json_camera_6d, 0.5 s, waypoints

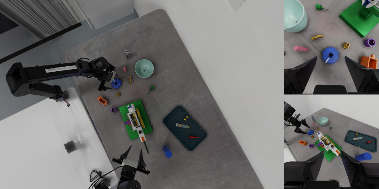R -31 266 679, 24 -64 73, 93 37 2, 49. L -185 -82 899, 46 28 85, -36 93 -11, 86. Camera 936, 0 -11 -99
{"right": {"position": [-0.031, 0.266, 0.679], "rotation": [0.286, -0.671, -0.684, 0.928, 0.372, 0.024], "gripper": 0.049}, "left": {"position": [-0.185, -0.082, 0.899], "rotation": [0.814, 0.255, -0.522, -0.359, 0.927, -0.108], "gripper": 0.086}}

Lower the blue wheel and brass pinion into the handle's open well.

{"right": {"position": [-0.031, 0.266, 0.679], "rotation": [0.287, -0.671, -0.684, 0.927, 0.374, 0.023], "gripper": 0.050}, "left": {"position": [-0.173, -0.074, 0.938], "rotation": [0.813, 0.254, -0.524, -0.359, 0.927, -0.106], "gripper": 0.086}}
